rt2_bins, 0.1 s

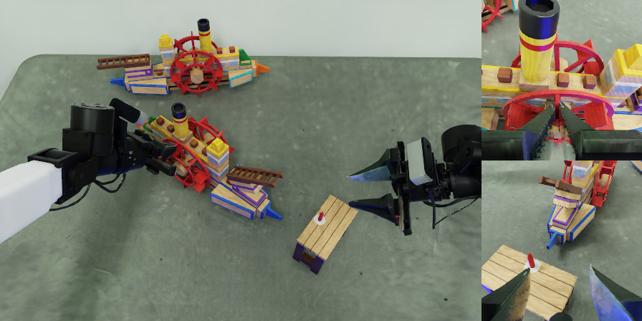R 348 -210 145, 16 86 -48, 98 -19 -1, 49. L 447 128 130, 58 -55 -60, -60 -79 14, 3. Camera 5 -8 708, 58 0 -81, 1 -100 0

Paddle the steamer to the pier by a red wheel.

0 128 128 128 128 128 128 109 124 123 128 137 120 128 255
